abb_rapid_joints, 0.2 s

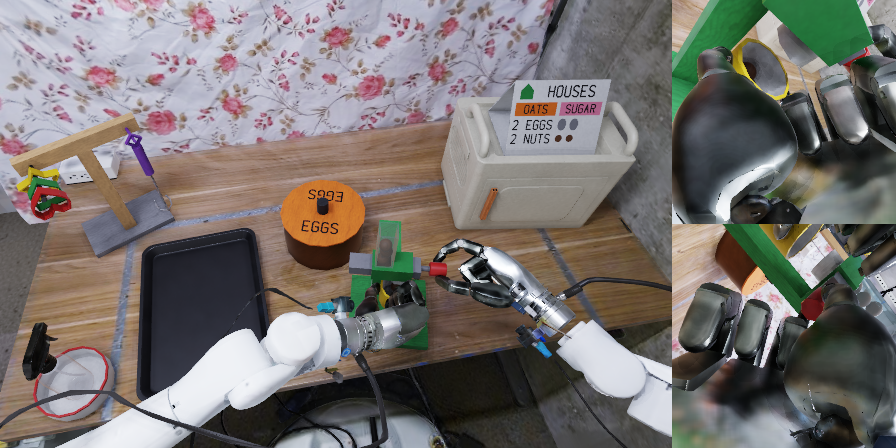R joints -110 -63 14 -131 18 12 -17, 400 -140 245, 25 95 -18, -97 25 0, 21, tips 3 -156 237, 3 -188 239, 9 -149 145, 31 -153 139, 49 -153 126. L joints 33 53 53 -140 139 -35 12, 415 -73 174, 90 -27 -35, -28 -96 0, 59, tips -38 139 229, -40 212 227, -17 158 128, 3 162 122, 21 171 111. Camera 48 100 885, 60 -10 -80, -16 -99 0
T_ROB_R: MoveAbsJ [-110.1,-63.0,14.2,-130.8,18.3,12.5,-17.3], vmax, fine, tool0;
T_ROB_R: g_MoveTo 21.2;
T_ROB_R: Set_thumb [2.6,-156.1,237.1];
T_ROB_R: Set_index [2.6,-187.8,239.2];
T_ROB_R: Set_middle [9.1,-149.2,144.8];
T_ROB_R: Set_ring [30.7,-152.5,138.6];
T_ROB_R: Set_little [49.4,-152.6,126.0];
T_ROB_L: MoveAbsJ [33.4,53.2,52.8,-139.9,138.8,-34.9,11.9], vmax, fine, tool0;
T_ROB_L: g_MoveTo 58.7;
T_ROB_L: Set_thumb [-38.0,138.8,229.0];
T_ROB_L: Set_index [-39.5,212.0,226.8];
T_ROB_L: Set_middle [-16.9,158.5,127.7];
T_ROB_L: Set_ring [3.3,161.9,121.9];
T_ROB_L: Set_little [20.6,170.8,110.8];

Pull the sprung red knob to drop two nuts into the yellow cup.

T_ROB_R: MoveAbsJ [-111.6,-62.5,15.8,-129.9,18.5,14.0,-16.2], vmax, fine, tool0;
T_ROB_R: g_MoveTo 0.0;
T_ROB_R: Set_thumb [2.6,-156.0,237.1];
T_ROB_R: Set_index [2.7,-187.5,239.1];
T_ROB_L: g_MoveTo 15.5;
T_ROB_L: Set_index [-39.6,212.1,226.8];
